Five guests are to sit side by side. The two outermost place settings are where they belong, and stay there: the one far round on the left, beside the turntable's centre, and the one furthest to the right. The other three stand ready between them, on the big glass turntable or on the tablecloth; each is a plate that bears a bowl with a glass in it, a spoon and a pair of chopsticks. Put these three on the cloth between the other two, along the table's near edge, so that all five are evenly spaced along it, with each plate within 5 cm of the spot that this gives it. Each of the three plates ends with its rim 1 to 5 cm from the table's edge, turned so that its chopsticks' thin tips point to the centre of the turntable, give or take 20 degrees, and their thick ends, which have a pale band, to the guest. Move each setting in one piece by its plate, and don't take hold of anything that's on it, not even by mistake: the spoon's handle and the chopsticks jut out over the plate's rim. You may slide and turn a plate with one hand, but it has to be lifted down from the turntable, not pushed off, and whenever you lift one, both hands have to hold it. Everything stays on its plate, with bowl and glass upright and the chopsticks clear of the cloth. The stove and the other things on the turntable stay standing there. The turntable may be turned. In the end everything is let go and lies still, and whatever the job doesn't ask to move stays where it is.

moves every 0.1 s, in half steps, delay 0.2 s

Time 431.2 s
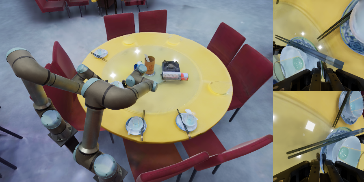C550 R465765484452587512416450521008 L428765483549587510415550482008

R470504519 L470502519499498502492
R471504518 L471502518
R471502518 L471502518
R471502518499498502492 L469502516
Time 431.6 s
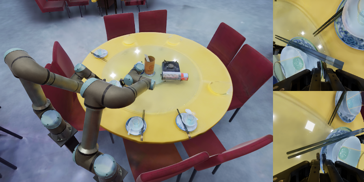C550 R460765487452587512416450521008 L423765486549587510415550481008

R470502519 L470502519
R469504516 L469502516
R471504518 L471502518500498500493
R471504518 L469502516
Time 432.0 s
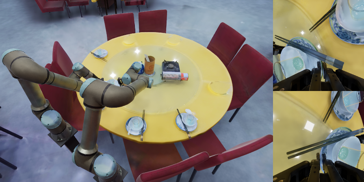C550 R455765490451587511416450520008 L418764489549587510415550481008

R470504519 L471502518
R471502518 L471504518
R471502518500498500492 L471504518
R471502518 L469504516500498500493
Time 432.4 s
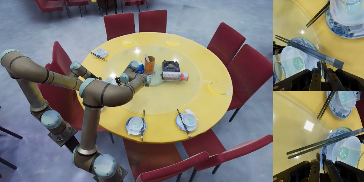C550 R450765493451587511416450520008 L414764492549587511416550481007

R468504518 L468504518
R470504519 L469504516
R471504518 L471504518
R471504518 L471502518
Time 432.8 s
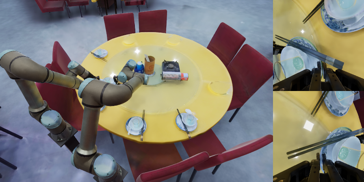C550 R445765497451587511415450519008 L409764495549586512416550480007

R469504516500498500492 L469504516497498500493
R470502519 L469502516
R471504518 L469504516
R471504518 L471502518
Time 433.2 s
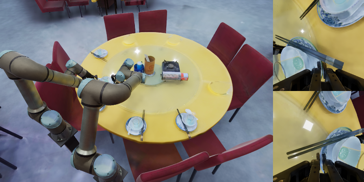C550 R440765500451587511415450518008 L404764498549587511416550479007

R469504516 L469504516
R471502518 L471502518
R471504518499498502492 L471504518500498500493
R471504518 L471504518
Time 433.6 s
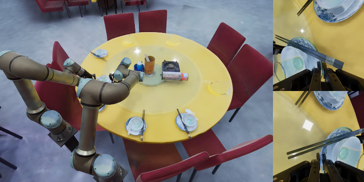C550 R435765503451587511415450518008 L399764502549587511416550479007

R469504516 L469504516
R469504516 L469502516
R469504516 L469502516
R469504516 L469504516
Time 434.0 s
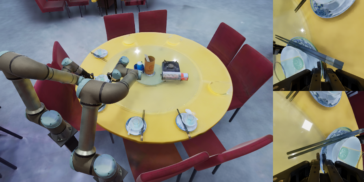C550 R430765507451587510415450517008 L394764505549586512416550478007

R471504518 L472504516500498500493
R471504518498498499492 L472504516
R471504518 L472504516
R469504516 L469504516
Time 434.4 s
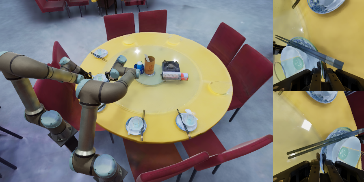C550 R425765510451587510415450517008 L389764508549586512416550478007

R469504516 L469502516
R469504516 L469502516
R469504516499498502492 L471502518499498502493
R469506516 L472504516
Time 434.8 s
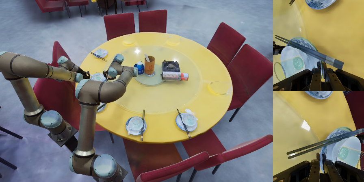C550 R420765513451587510415450517008 L384764511549586513416550478007

R469504516 L469504516
R469504516 L469504516
R469504516 L469504516
R469504516 L472504516
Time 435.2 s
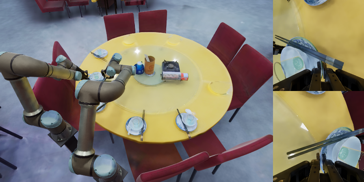C550 R416765516451587509415450516008 L379764514548587513416550477007

R469504516 L469504516500498500493
R471504518 L472502516
R469504516500498500492 L469504516
R469504516 L470504515
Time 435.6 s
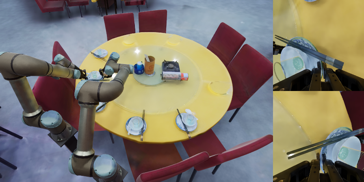C550 R411765520451587509415450516008 L374764517548587513416550477007

R469504516 L469504516
R469504516 L470502515498498499493
R471504518 L472504516
R469506516499498502492 L470504515
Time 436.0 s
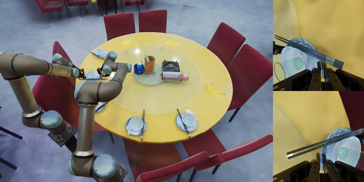C550 R406765523451587509415450515008 L369764520548587514417550476007

R469506516 L471504518
R469506516 L469504516
R469506516 L472504516500498500493
R469508516 L470506515
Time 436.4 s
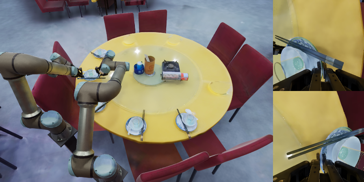C550 R401765526451586509415450514008 L364765523548586513417550476007

R469508516 L472506516
R469508516498498499492 L471508518
R470510515 L472510516
R470514515 L470512515
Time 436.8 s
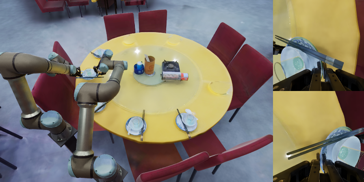C550 R396766530451586509415450514008 L359765526548586514417550475007

R470516515 L470514515499498502493
R470516515 L472514516
R472518513 L473516515
R473518512 L474516513
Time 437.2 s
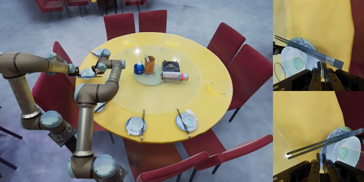C550 R391767533451587508414450514008 L354766529548587514417550475007

R476516511 L477514513
R479516511499498502492 L479514511
R480514510 L483514509
R485512506 L486510504
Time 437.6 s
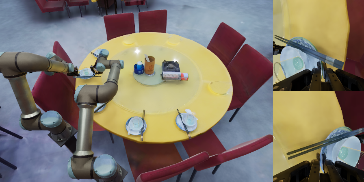C550 R387769535451587508414450514008 L350769531547587514417550474007

R488512503 L489510504
R488514503 L489512504
R488516506 L488516506
R489516504 L489514504500498500493
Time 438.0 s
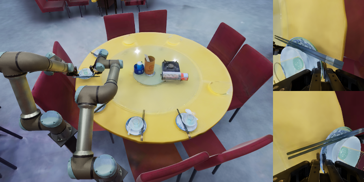C550 R385771537450587508414450513008 L348770533547587514417550474007

R492512501 L493510502
R493512499 L494510501
R493514499 L494514501
R494516501 L494514501
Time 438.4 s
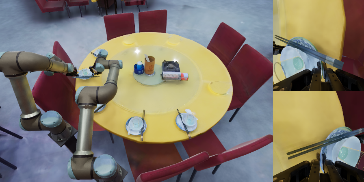C550 R383773538450586508414450513008 L347772534547587515417550474007

R494514501 L496514502
R494512501 L497510500
R496512499 L497510500
R496510499 L496510499
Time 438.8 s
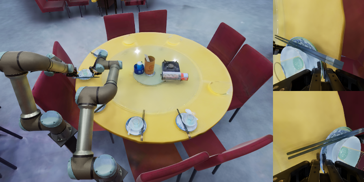C550 R383774538450587508414450513008 L347773534547587515417550474007

R496512499 L496510499
R494510498 L496508499
R496508499 L497508500
R497508498 L498508499
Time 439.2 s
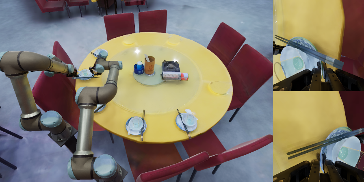C550 R383775538450586508414450513008 L346774534547587515417550474007

R497510498 L498510499
R497510498 L498508499
R497510498 L498510499
R497512498 L498510499
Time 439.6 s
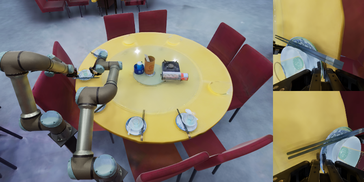C550 R383776538450587508414450513008 L346775534547587515417550474007

R497512498 L498512499
R497512498 L498510499
R497510498 L498510499
R497508498 L498506496
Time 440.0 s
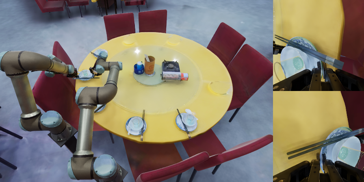C550 R383777538450587508414450513008 L346776534547587515417550474007

R497508498 L498506496
R497506498 L498504496
R497506498 L498504499
R497504498 L500504497
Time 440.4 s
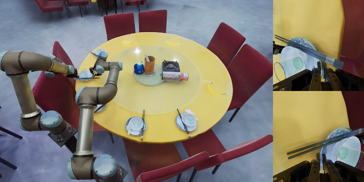C550 R383778538450587508414450513008 L346777534547587515417550474007

R497504498 L500504497
R497502498 L500504497
R497502498 L500504497
R497502498 L500504497
R497502498 L500504497
R497502498 L498504499
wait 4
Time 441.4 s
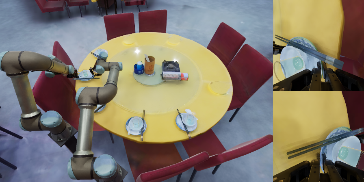C550 R383778538450587508415450513008 L346777534547587515417550474007

R498502499500498500514 L498500499500500500514
R498500499500498500505 L498500499500500500506
R498500499500498500512 L498498499500500500513
L500498500500500500505
R507488501500500500505 L496488499
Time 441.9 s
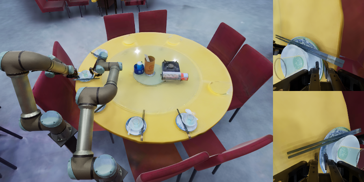C550 R382778538450587507414450513015 L346777534547587514417549473016

R511478499 L488476499
R522458497 L478456495
R531442499 L474444495
R541414497500500500540 L465416493501500498540
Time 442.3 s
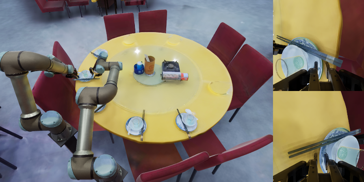C550 R383777537450587506414450513019 L345775533547587514417549473020

R545394495500500500540 L461394492501500498540
R538378497503500500539 L467380494503500500540
R528382499503502500527 L478384495503500500527
R513422503503502500515 L491424498503500500515
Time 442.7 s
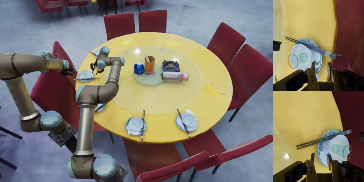C550 R390762536450587506414450513039 L338761531548587514418550473039

R508458503 L494460501
R503490502 L502492501
R502492501 L502494501
R503496500 L500494503
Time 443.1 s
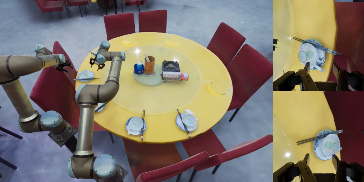C550 R392751536450587507414450513060 L336749531548587515418550473060

R503496500 L500496503
R503494500 L502496501
R503494502 L502496501
R503494502 L502496501
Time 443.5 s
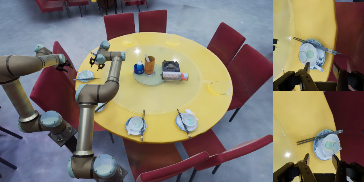C550 R392751536450587507414450513060 L336749531548587515418550473060

R503494502 L502496501
L502496501
L502496501
hold
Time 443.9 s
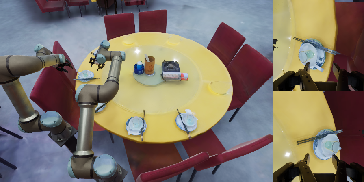C550 R392750536451587508414450513060 L336749531548587515418550473060

hold
hold
hold
hold
hold
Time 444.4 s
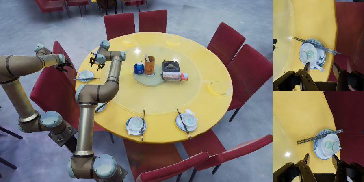C550 R392750536451587508414450513060 L336749531548587515418550473060

hold
hold
hold
hold
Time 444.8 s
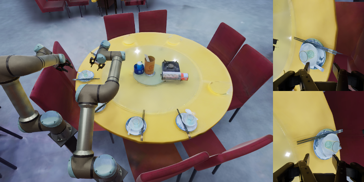C550 R392750536451587508414450513060 L336749531548587515418550473060

hold
hold
hold
hold
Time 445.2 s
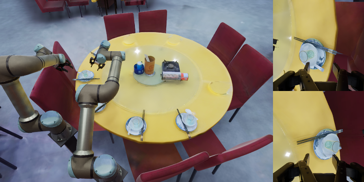C550 R392750536451587508414450513060 L336749531548587515418550473060

done
